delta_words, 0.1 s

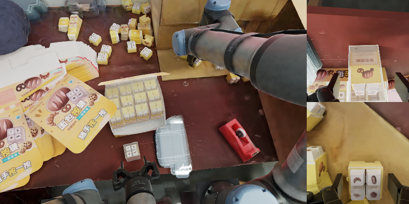R 230 717 556, 0 100 0, -70 0 -71, 61. L -37 681 92, -17 70 70, -97 -2 -22, 72. Camera 747, 4 90 42, 100 -5 0

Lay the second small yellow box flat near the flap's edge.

R down 1 near 1 tipaway 0 close 1 L right 8 up 48 near 26 tipaway 0 close 1
